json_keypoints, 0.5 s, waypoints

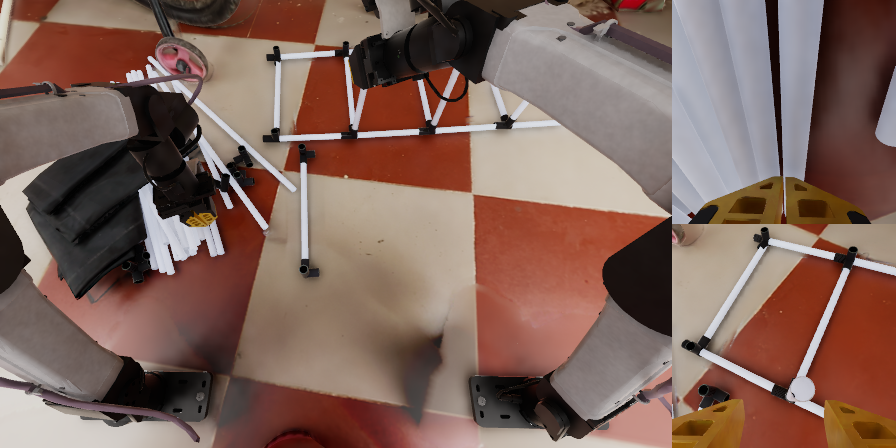R 506 -50 205, 61 41 -67, 48 -87 -10, 39. L 302 264 31, -24 -9 -97, 40 -92 -2, 0. Camera 71 -4 558, 39 2 -92, 1 -100 -2
{"right": {"points": [432.3, -99.5, 285.9, 491.8, -24.4, 207.8, 520.2, -76.1, 202.2]}, "left": {"points": [331.3, 274.4, 146.4, 306.1, 255.0, 30.3, 298.1, 273.3, 30.7]}}

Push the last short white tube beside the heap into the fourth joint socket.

{"right": {"points": [352.3, -143.9, 314.0, 412.5, -68.6, 236.3, 441.0, -121.7, 230.6]}}
